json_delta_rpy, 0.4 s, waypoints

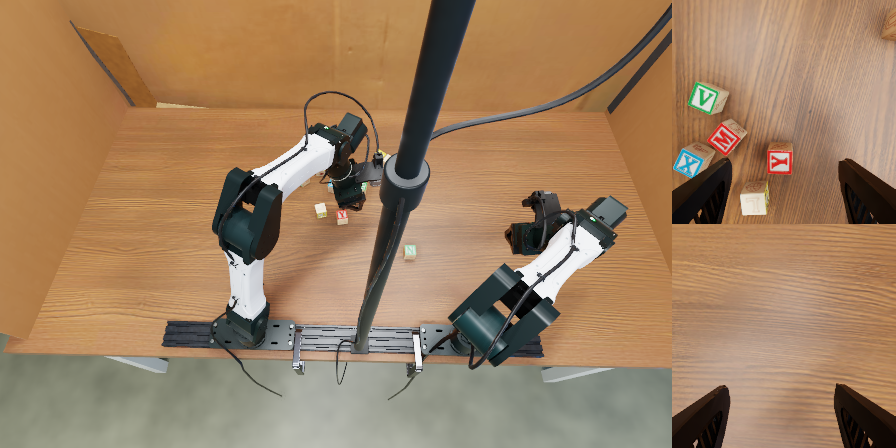R 216 -377 161, 56 8 -83, 12 -99 -1, 62. L 332 10 126, 8 -30 -95, -98 -20 -2, 65. Camera -196 30 930, 49 3 -87, 3 -100 -1

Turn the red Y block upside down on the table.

{"right": {"position": {"x": 0.2, "y": 0.0, "z": 0.1}, "rotation": {"roll": 0.1, "pitch": 0.0, "yaw": 0.0}, "grip": 0.62}, "left": {"position": {"x": 2.9, "y": 34.8, "z": -53.0}, "rotation": {"roll": -6.6, "pitch": 0.7, "yaw": -2.3}}}
